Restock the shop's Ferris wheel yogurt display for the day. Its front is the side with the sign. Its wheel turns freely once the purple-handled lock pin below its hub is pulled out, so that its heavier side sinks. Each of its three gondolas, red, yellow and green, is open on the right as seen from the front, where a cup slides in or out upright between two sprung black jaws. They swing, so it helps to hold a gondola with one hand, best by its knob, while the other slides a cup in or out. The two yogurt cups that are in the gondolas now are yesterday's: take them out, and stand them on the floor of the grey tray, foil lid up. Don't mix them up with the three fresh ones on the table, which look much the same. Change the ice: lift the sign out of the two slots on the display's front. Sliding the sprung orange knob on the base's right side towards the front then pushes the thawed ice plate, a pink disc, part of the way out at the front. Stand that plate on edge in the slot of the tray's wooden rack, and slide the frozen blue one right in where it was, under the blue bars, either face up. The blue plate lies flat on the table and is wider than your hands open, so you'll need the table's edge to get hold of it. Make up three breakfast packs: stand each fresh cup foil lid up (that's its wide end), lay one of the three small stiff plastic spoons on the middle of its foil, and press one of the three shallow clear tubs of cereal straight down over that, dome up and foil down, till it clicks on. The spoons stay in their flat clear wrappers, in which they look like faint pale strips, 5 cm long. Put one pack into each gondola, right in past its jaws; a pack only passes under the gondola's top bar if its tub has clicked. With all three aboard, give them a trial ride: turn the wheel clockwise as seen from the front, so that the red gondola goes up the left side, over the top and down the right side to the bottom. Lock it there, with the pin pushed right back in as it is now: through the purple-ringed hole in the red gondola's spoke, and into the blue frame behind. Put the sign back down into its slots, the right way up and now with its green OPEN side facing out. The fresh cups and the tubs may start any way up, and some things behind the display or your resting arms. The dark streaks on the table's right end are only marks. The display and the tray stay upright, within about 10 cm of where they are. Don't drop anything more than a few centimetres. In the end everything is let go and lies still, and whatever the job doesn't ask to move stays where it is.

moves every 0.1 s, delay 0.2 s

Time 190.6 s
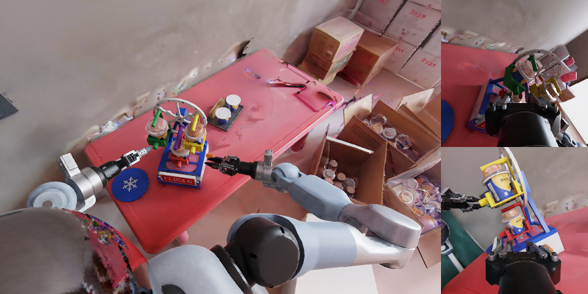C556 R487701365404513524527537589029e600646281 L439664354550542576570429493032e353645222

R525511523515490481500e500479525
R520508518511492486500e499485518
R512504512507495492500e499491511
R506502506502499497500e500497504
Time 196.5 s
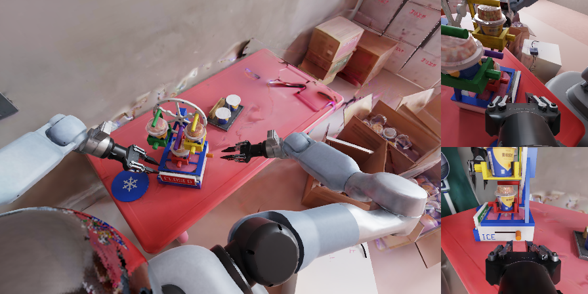C556 R500708376410542514515501599029e601634294 L444688347569572499504495400032e370608265

L495524506501507499500e514536510
L498509504e506516504
L500500503
hold
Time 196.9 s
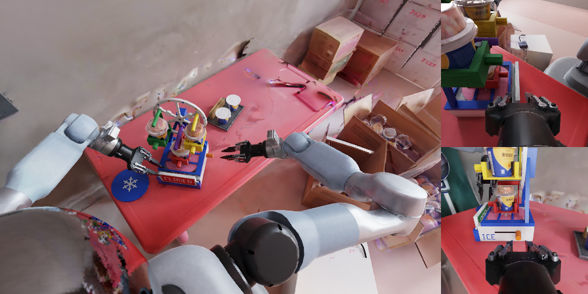C556 R500708376410542514515501599029e601634294 L443698350570571490487499401032e376625272

hold
hold
hold
L501505499500499500490
L503509499500499500490
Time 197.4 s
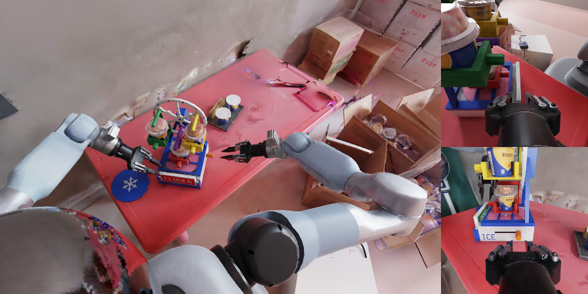C556 R500708376410542514515501599029e601634294 L443698350570571491487500401032e377626272

L510515497500500500492
L517519497
L514513496
L506505497e501497502
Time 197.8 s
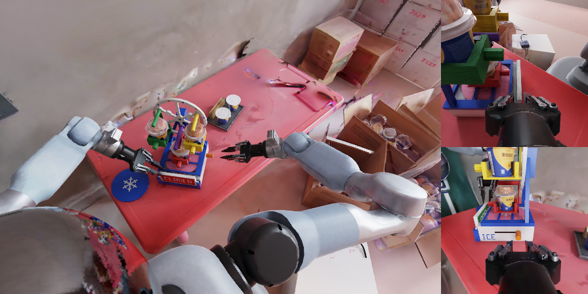C556 R500708376410542514515501599029e601634294 L445702350570571492488500401022e377628272

L500500500500499500478e500495501
L499500500500500500478
L500500500500500500487
L500500500500500500490
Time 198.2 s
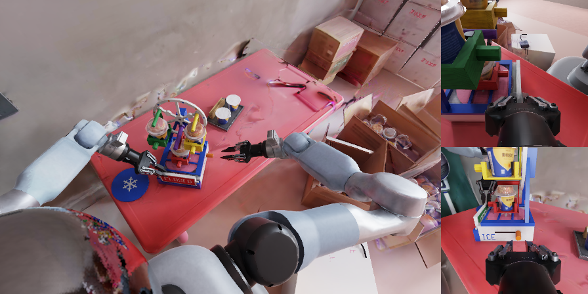C556 R500708376410542514515501599029e601634294 L447704350570571491487500401012e378628273

L500500500500500500490
L500500500500500500490
L500493500
L500485500
L500480500
L501479501
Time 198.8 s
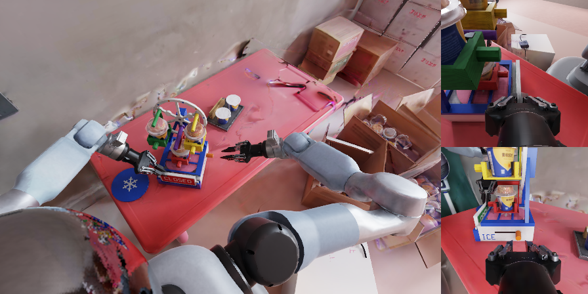C556 R500708376410542514515501599029e601634294 L447703349570571491487500401011e377627272

L499478486
L496476473
L496482475502493502490e468474468
L501488484504486503490e469475464
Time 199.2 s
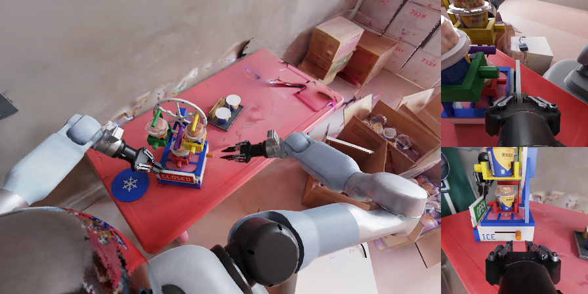C556 R500708376410542514515501599029e601634294 L446695346570571491488500401011e373623269

L500493483504485505490
L501493483504485505490
L503491484504484504490
L503490484504484504490
